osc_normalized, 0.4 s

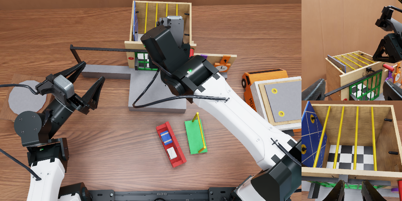R 415 -20 265, 77 1 -63, -1 -100 -2, 21. L 311 178 306, 76 -64 14, -65 -76 1, 60. Camera 32 31 893, 33 0 -94, -2 -100 0

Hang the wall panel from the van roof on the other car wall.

[-0.077, -0.289, -0.057, 0.015, 0.112, 0.030, 0.57, 0.000, 0.000, 0.000, 0.000, 0.000, 0.000, -0.28]
